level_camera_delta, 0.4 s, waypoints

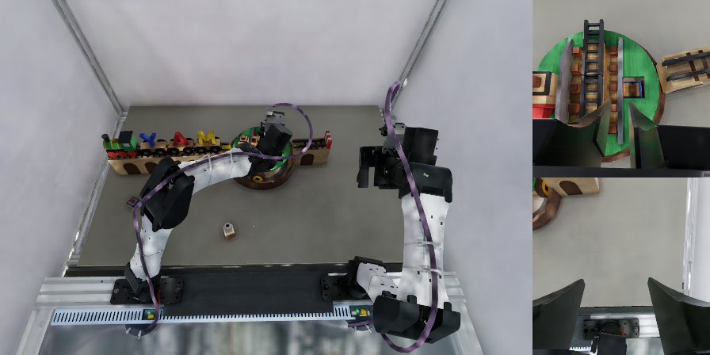R 305 641 420, -1 73 68, 100 0 2, 83. L 33 770 619, 13 52 85, 99 0 -15, 20. Camera 902, 1 84 54, 100 -2 0

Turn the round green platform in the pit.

R500500500500500500501 L502506513500500498499
